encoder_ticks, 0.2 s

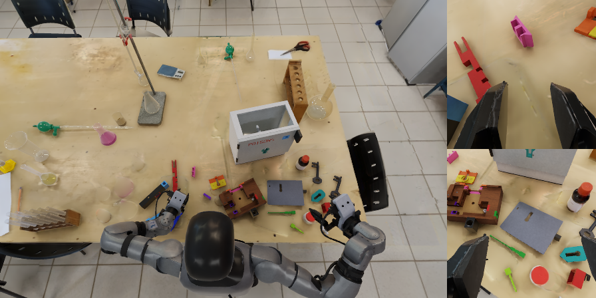R joints 41 -68 -83 -6 40 49 86, 168 -342 251, 68 42 -61, 51 -86 -2, 80. L joints -62 90 -112 -34 -58 -19 43, 261 158 50, 83 -26 -48, -41 -89 -22, 35. Camera -12 -25 1024, 44 1 -90, 0 -100 -1
2514,1271,1102,1978,2504,2609,3021,80,1340,3075,770,1664,1388,1837,2536,35

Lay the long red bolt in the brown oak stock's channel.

2514,1271,1102,1978,2504,2609,3021,80,1420,3039,769,1624,1338,1711,2717,34
